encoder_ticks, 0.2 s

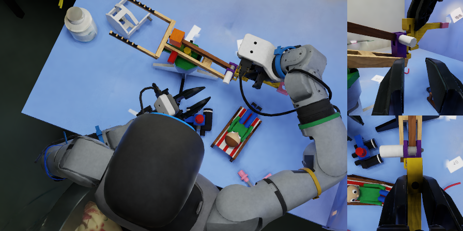R joints -78 -56 53 5 29 43 74, 312 -84 179, 2 49 -87, 100 -5 -1, 14. L joints 2 35 -42 -24 -15 -14 8, 235 -8 149, 75 -65 16, -65 -76 1, 22. Camera -14 -32 1008, 20 8 -98, 36 -93 0
1156,1409,2646,2108,2378,2539,2890,14,2070,2450,1576,1777,1877,1893,2141,22

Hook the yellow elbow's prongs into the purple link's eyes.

1163,1411,2648,2107,2380,2538,2884,0,2070,2450,1576,1777,1877,1893,2141,22
